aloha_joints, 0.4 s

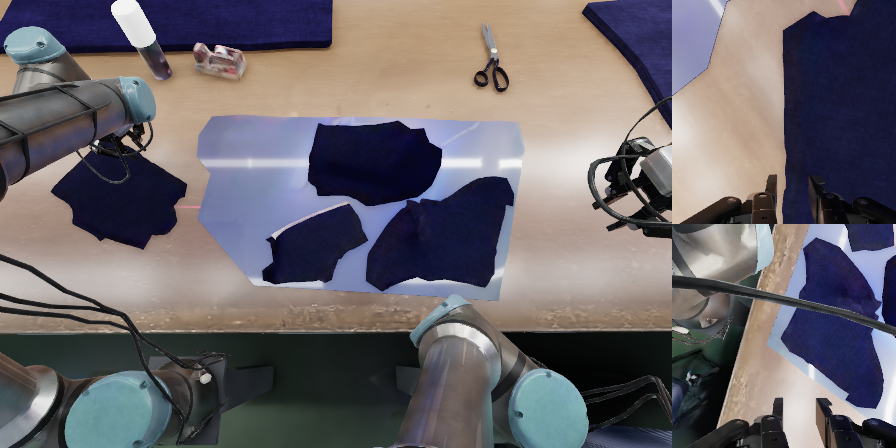R joints 44 -124 112 -77 -90 27, 263 -394 335, 0 0 -100, 96 28 0, 30. L joints 97 -65 103 -128 -90 -49, 571 508 43, 0 0 -100, -83 56 0, 30. Camera 77 -2 756, 38 0 -93, -1 -100 0
[1.686, -1.134, 1.796, -2.235, -1.572, -0.864, 0.34, 0.764, -2.170, 1.949, -1.347, -1.571, 0.476, 0.34]

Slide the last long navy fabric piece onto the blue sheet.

[1.685, -1.087, 1.819, -2.304, -1.572, -0.865, 0.30, 0.764, -2.170, 1.949, -1.347, -1.571, 0.476, 0.34]
